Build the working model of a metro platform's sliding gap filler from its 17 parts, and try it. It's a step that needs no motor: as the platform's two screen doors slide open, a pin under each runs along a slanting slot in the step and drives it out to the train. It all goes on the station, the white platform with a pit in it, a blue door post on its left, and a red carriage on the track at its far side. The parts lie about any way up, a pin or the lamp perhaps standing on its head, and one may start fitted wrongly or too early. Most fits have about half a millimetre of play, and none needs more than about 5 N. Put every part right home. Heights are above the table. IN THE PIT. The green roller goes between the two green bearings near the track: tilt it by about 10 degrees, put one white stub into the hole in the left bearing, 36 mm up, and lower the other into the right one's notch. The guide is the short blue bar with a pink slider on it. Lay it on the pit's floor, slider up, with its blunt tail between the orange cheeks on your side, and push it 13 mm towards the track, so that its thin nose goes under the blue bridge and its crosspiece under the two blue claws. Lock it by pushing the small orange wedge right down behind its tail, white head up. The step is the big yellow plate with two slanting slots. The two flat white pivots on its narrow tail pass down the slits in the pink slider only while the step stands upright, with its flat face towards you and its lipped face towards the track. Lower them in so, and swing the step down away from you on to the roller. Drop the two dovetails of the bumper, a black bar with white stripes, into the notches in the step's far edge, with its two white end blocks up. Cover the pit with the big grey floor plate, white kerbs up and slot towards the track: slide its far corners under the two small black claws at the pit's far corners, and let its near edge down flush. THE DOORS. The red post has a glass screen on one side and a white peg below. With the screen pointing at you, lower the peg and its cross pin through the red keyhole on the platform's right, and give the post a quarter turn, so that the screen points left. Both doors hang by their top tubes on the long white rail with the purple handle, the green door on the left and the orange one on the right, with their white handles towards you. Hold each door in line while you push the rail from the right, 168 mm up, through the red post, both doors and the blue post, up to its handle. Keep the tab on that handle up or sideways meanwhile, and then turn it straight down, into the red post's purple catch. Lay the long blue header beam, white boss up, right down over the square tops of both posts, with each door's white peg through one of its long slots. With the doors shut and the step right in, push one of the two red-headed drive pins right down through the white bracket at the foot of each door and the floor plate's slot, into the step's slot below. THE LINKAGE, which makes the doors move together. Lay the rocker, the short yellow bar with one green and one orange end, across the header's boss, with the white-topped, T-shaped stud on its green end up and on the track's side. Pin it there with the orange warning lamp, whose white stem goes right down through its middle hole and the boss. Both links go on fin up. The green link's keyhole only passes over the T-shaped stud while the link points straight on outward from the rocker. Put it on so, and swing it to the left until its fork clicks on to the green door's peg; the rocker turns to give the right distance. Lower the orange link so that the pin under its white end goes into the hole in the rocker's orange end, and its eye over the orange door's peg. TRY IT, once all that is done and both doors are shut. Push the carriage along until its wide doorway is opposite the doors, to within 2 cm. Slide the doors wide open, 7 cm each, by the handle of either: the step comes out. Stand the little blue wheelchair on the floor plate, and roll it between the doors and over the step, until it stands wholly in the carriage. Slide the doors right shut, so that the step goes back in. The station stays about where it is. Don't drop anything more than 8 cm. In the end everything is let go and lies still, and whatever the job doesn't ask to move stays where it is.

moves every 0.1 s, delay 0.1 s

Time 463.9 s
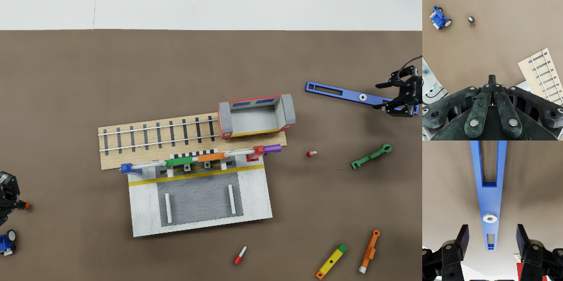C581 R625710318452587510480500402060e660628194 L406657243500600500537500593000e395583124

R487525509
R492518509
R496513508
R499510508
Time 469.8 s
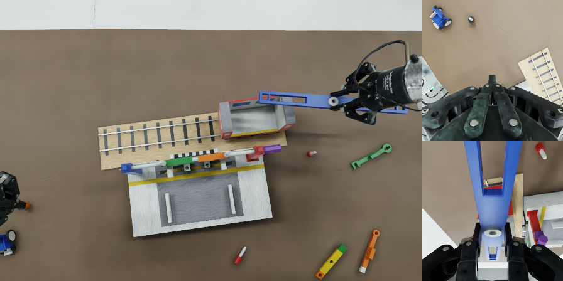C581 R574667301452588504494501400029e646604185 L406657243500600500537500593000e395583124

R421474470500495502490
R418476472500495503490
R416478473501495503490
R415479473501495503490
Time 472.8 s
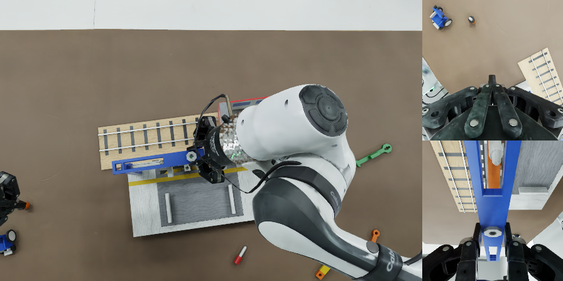C581 R493662268450586492515500401029e617601195 L406657243500600500537500593000e395583124

R502499498
R502499498
R502499498
R502499498
R502499498
R502500499
R503500499
R503500500
R503500500
R503503500
R503506500
R503509500501501499490
R503512500
R503514500502502499490
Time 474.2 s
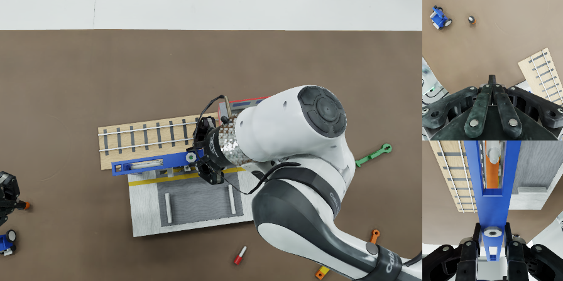C581 R493662267450586492515499401029e617601194 L406657243500600500537500593000e395583124

R503515501
R503512502
R503509503
R503506503
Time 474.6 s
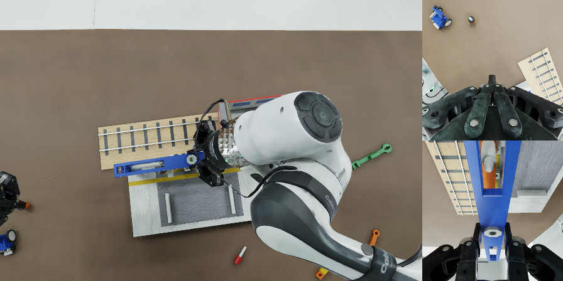C581 R494665267451587492515500401029e617601194 L406657243500600500537500593000e395583124

R502505503
R502504503e502500500
R502504503
R501505502
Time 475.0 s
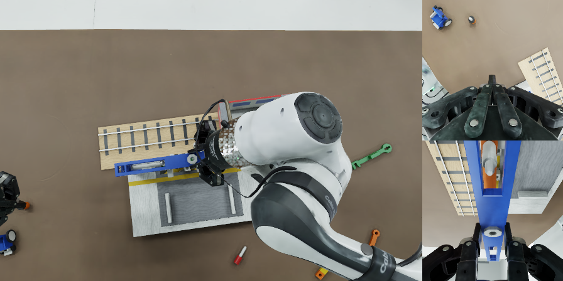C581 R494665268451587494514501401029e618601194 L406657243500600500537500593000e395583124

R500504501
R500504500
R500504500
R500504501
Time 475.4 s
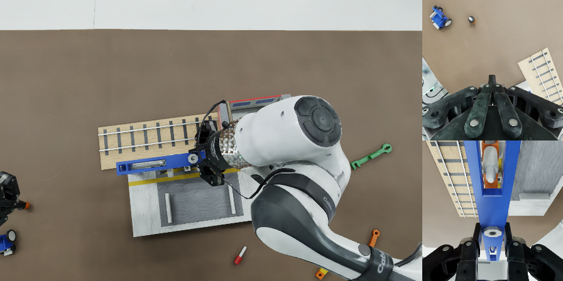C581 R494667268451587494514501401029e618601194 L406657243500600500537500593000e395583124

R500505501
R500504501
R499503501
R499502501
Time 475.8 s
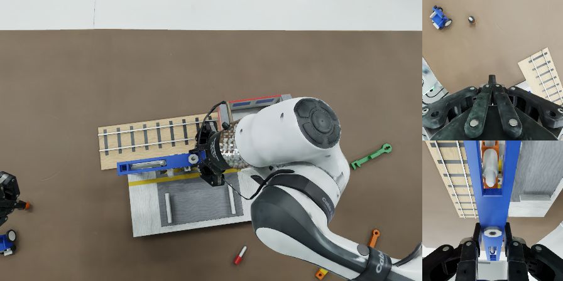C581 R494668268451587495513501401029e618601194 L406657243500600500537500593000e395583124

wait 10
R498501500
R497502500
R497502500
R497502500
R498503500
R498505500
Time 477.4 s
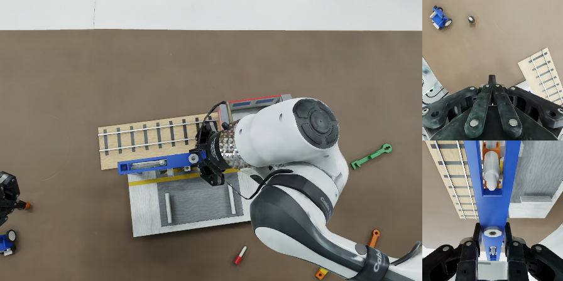C581 R494668268451587495513502401029e618601194 L406657243500600500537500593000e395583124

R499506500
R498507500
R499508500e504508508
R499509500e505509509
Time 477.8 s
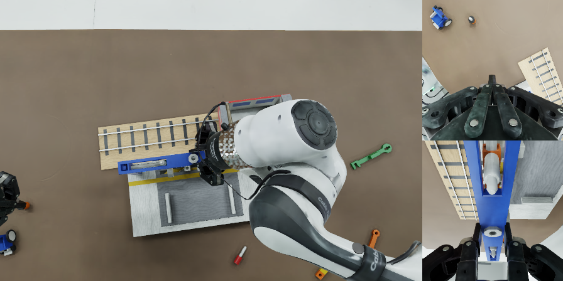C581 R494670268451587495513502401029e618601195 L406657243500600500537500593000e395583124

R500509500
R500509499
R500507499
R500505499
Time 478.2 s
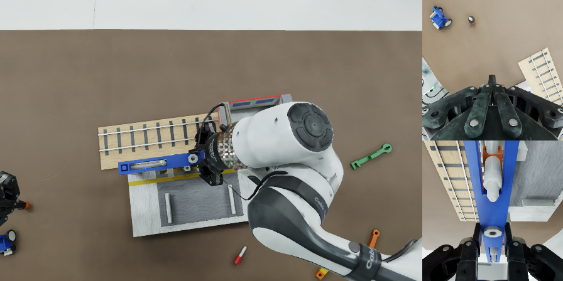C581 R494672268452587496513502401029e618602196 L406657243500600500537500593000e395583124

R500503499
R500503499
R500503499
R500503499
R500503499
R500503499
R500503499
R500503499
R500503499
R500503499
R500503499
R501502499
R501500499501500500490
R501500499501500500514
R501500499500500500514
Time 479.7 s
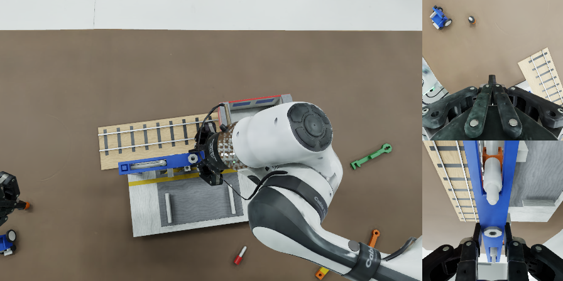C581 R494672268452587496513503401029e618602196 L406657243500600500537500593000e395583124

R501500499500500500514
R501500499500500500507
hold
R500498499
